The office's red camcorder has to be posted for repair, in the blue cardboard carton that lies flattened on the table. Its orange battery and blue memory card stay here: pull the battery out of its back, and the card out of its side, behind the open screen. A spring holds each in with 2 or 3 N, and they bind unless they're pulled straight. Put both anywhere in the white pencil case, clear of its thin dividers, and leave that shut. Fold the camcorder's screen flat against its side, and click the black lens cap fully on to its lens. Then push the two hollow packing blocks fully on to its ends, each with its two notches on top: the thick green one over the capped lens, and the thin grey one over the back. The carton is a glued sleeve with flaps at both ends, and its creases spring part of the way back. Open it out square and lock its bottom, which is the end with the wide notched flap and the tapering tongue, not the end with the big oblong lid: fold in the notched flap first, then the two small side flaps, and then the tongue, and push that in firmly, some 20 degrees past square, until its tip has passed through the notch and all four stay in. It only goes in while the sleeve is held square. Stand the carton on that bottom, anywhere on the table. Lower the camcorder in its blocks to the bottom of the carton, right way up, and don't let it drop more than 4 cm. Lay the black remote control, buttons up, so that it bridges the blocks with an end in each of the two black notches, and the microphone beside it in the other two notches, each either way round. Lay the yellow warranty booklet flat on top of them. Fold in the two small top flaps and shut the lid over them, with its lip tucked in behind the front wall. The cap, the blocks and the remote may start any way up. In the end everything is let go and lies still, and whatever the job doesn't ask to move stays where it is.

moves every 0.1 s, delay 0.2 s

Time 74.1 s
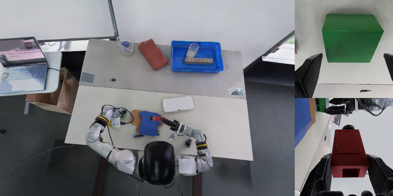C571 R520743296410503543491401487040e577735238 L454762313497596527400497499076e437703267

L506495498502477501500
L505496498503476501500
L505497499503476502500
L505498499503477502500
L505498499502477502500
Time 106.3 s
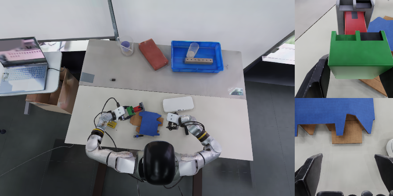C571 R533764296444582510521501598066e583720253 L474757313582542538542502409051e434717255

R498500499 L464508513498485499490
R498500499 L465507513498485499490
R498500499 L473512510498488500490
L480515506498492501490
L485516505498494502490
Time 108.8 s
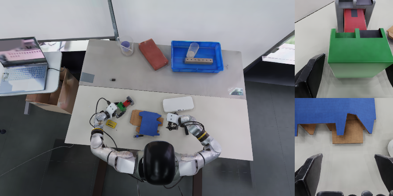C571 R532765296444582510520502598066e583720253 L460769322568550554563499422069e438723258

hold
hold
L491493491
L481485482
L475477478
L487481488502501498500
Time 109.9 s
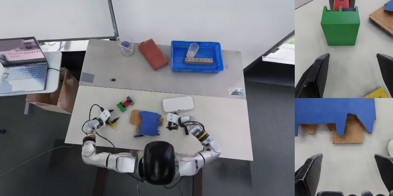C571 R532765296444582510520502598066e583720253 L453763306567553551562497422057e430712247

L528489472503503498492
L520492482502502498500
L523498481501502499488
L526502479501502500488
L532504471500504500493
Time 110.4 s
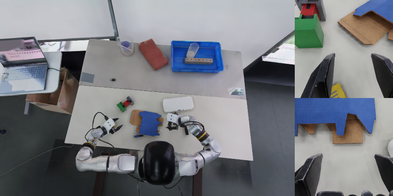C571 R532765296444582510520502598066e583720253 L461759295569551551560498420039e428702242

L523502480500503499500
L523503479500503500488
L525504476499503500488
L532505469499504500493
L522504478499503500500
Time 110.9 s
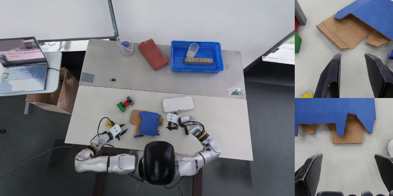C571 R532765296444582510520502598066e583720253 L472760285571551549557499418022e428700240

L523505477499503501488
L526506474498503501488
L533507466497504500493
L523505475498503500500
L524506479498503500500
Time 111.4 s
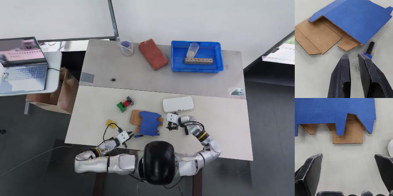C571 R532765296444582510520502598066e583720253 L482761275572552546553500415010e428701239

L525508481498503500500
L528509480498503500500e502522487
L522507483498503500500e502518488
L517507492499503500490
L514507499500503500490
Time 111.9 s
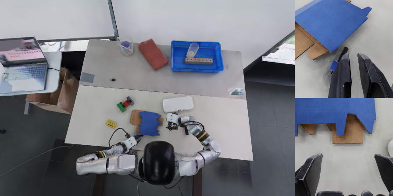C571 R532765296444582510520502598066e583720253 L491764268573553543551499414010e428707236

L513507500
L510508498
L509507497497501500500
L509506497
L509506496
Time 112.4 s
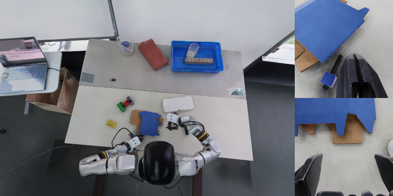C571 R532765296444582510520502598066e583720253 L495767270573553542549501413000e429714235

L510506496
L507504496
L505502495
L504501495
L504500495
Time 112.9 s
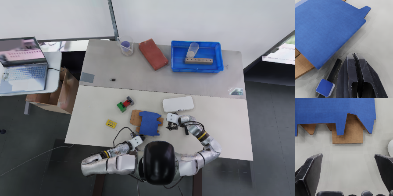C571 R532765296444582510520502598066e583720253 L497769271573554542549501413000e430717235

L504500495
L504499494
L504499495
L503499497
L502500498
hold
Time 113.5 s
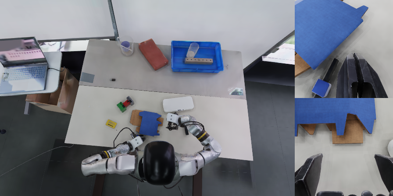C571 R532765296444582510520502598066e583720254 L498769270574554541549500413000e430717235

hold
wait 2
R490511502 L501501501
R480521505 L503502502
R484520504 L503502502500501500500
R492519502 L503503503
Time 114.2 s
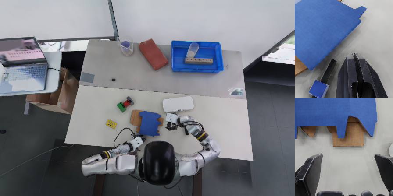C571 R528767296442581510519502598066e582722255 L499769270574554541549499413000e431718235

R494518502 L503504504501500500500
R493513501 L504504504
R498507501 L503505504
R501502500501500499478 L503505504
R501502499500500499478 L503505505501500500500
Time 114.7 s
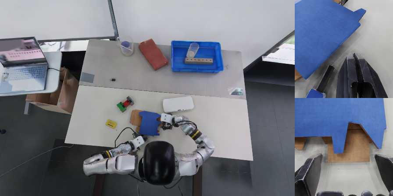C571 R525773297443582510519501598066e578726257 L501770271575553540548499412000e432721235

R501502498499500499487 L506503507
R501502498499500499491 L508502510
R501502498499500499491 L507497511
R501502499499500499491 L504493510
R500502499 L501489510
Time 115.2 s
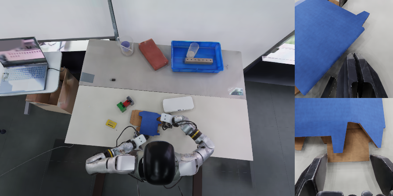C571 R525773298444582511520500598054e577726257 L504771274575552541548500412000e433724237

R501502499 L501487512
R501501499 L501487516
R501501499 L501489517
L501490518
R501501499 L501491518
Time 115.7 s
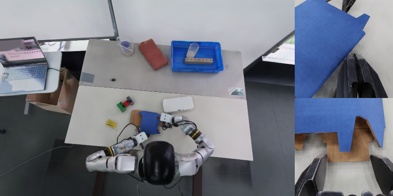C571 R525773298444582511519500598054e577726257 L505767277575553539547498412000e433724240

L501492517
L501492517
L500494513
L500495509
R500499499 L490491496
